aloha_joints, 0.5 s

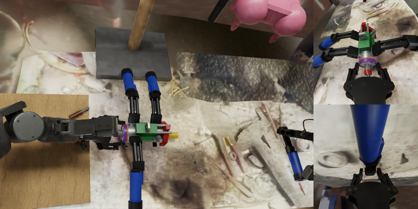R joints 105 92 -130 -93 -84 -35 7, 402 -530 15, 47 -3 -88, 9 100 1, 42. L joints -74 56 111 -92 -43 -21 -30, 396 74 37, 12 -87 -48, -96 1 -27, 51. Camera 154 193 707, 43 -30 -85, -11 -95 28
[-1.285, 0.970, 1.943, -1.597, -0.758, -0.364, -0.523, 0.71, 1.828, 1.600, -2.268, -1.632, -1.465, -0.615, 0.131, 0.57]

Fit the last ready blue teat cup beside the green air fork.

[-1.285, 0.970, 1.943, -1.597, -0.758, -0.364, -0.523, 0.14, 1.847, 1.619, -2.246, -1.642, -1.468, -0.662, 0.128, 0.00]
